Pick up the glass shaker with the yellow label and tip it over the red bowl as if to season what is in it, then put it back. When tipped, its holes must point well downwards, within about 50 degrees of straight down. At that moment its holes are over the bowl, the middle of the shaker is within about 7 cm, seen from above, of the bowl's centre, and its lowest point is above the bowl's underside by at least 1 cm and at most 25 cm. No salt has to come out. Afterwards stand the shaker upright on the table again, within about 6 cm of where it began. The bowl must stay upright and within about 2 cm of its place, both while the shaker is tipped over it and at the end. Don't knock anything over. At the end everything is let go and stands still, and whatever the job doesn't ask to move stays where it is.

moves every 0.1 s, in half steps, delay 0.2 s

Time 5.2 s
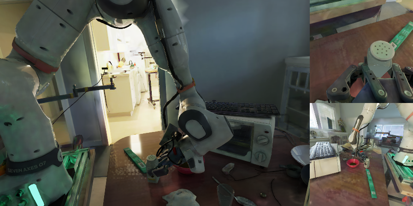C515 R485610394423560523528500596043e478464369

hold
hold
hold
hold
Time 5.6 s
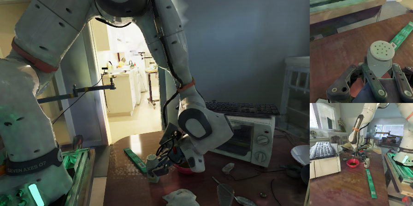C515 R485609393424560523528500596043e478463369

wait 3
R500482500
R500466500
R504420502503514512490
R506380506506526522490
R522350513513544534490
R539338518518556541490
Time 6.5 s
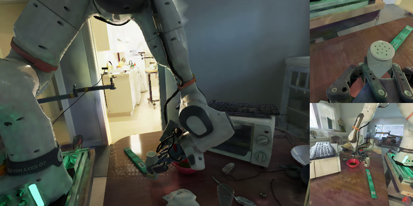C515 R485605393422558524529499596043e477462369

R563350527521564543490
R582368535524566544490
R598392546526566543490
R608410554529564541490
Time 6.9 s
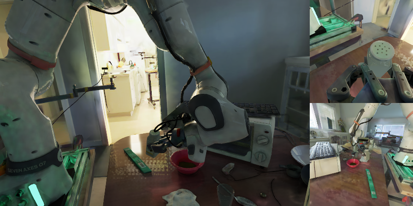C515 R489579398423537552555497583043e474456360

R617432562532560537490
R625450567533558536490
R617470562530548531490
R609486556527540526490
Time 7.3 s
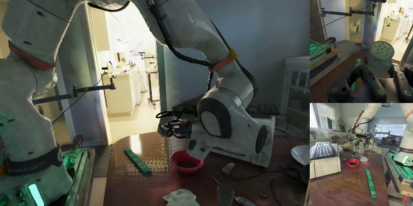C515 R504563406443514581581496558043e475457352

R583496541520528521490
R564502529514518515490
R542504515507508512490
R529504506504504511490
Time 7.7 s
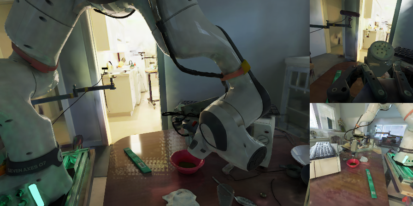C515 R517560414460500592592497540043e478461350

R521502499503500510490
R518502499503500510490
R517504497501500509490
R515506498501500509490
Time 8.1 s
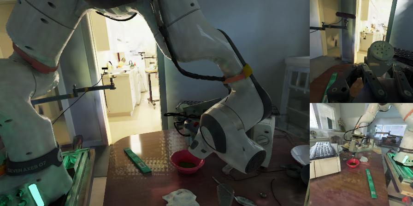C515 R520560416464496593593497536043e479463349

R512506497502500508490
R508506498
R503504498
hold
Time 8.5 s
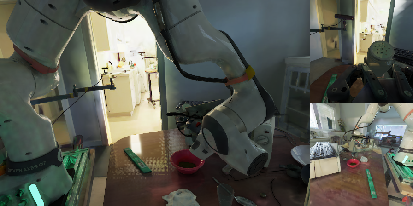C515 R522560416464494593593499536043e480465348

hold
R496498500
R496498500
R495500499
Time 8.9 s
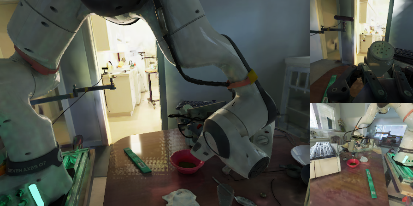C515 R523560416465493593594500535043e481467347

R495500499
R495498499
R497498499
hold
hold
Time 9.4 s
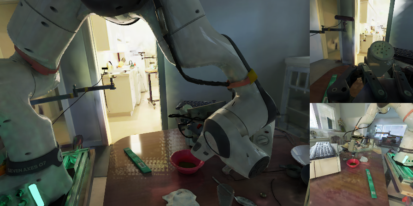C515 R522560416464493593593500536043e481466347

R497498499503500489490
R497498499506500480490
R497498499518502452490
R498500501527504428490
R498500501539508399490
R500502500546510379490
R502504499550512367490
